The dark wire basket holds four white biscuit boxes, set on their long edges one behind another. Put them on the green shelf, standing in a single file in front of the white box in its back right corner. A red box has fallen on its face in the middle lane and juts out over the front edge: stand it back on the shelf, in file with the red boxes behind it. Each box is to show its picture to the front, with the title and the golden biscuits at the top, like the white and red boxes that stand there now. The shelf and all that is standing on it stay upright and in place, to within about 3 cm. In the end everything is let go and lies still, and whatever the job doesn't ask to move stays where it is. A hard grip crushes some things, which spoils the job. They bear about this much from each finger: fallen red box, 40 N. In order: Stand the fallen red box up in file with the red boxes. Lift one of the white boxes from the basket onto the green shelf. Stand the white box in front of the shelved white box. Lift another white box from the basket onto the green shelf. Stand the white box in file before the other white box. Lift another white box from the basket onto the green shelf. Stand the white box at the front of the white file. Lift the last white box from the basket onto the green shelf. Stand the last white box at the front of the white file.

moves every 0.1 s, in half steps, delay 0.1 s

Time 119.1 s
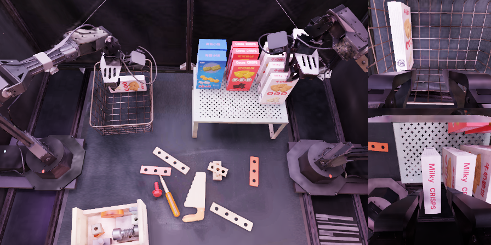C563 R579660373482598498502503600029 L440700392498600500492500600039

R493468495502500507500 L505502532
R493472489503500516500 L504504534
R491476478503500525500 L506504534505502498500
R495480479504502523500 L506504530
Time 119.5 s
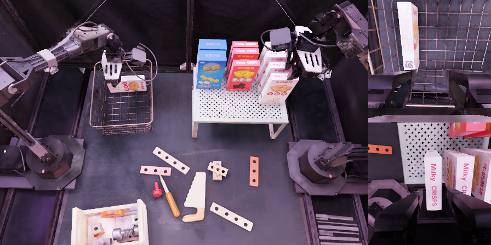C563 R578656371474597498502503600029 L440702397498600501492499600039

R494488476502500524500 L508504531
R493492474501500526500 L507508533504500500500
R496492477502500524500 L506508528
R495494474502500524528 L505512527
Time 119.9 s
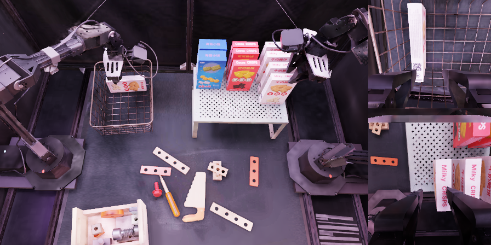C563 R577655367462592499502502600029 L440704401498600503492497600039

R492496471500500528528 L506514528
R492496476500500523517 L505512527
R492496476502500524500 L504516523505500498500
R491498473500500528500 L507520522
